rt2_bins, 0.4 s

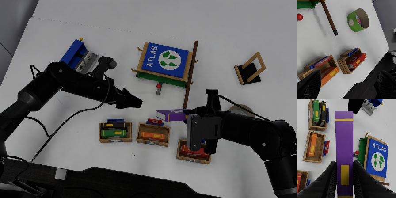R 257 -95 323, 31 62 -72, 85 15 50, 17. L 308 67 236, 13 -78 -61, -40 -61 69, 71. Camera 30 -37 944, 38 7 -92, 19 -98 0

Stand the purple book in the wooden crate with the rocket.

0 120 122 151 127 126 103 255 162 153 106 154 120 136 94
